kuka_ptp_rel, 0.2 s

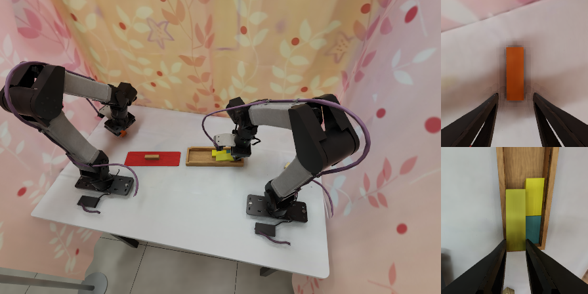R joints 37 80 43 -45 -6 -61, 180 -153 57, 4 16 -99, 99 13 6, 28. L joints -3 88 40 -35 -24 -72, 250 363 33, 14 39 -91, 94 -33 0, 52. Camera -277 -162 707, 60 9 -80, 15 -99 0

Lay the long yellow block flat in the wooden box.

R: PTP_REL {A1 -0.38, A2 0.52, A3 -0.43, A4 0.90, A5 -0.05, A6 -0.38}
R: GRIP(16.7)
L: PTP_REL {A1 -0.02, A2 0.37, A3 -0.46, A4 0.86, A5 0.00, A6 -0.02}
L: GRIP(51.9)
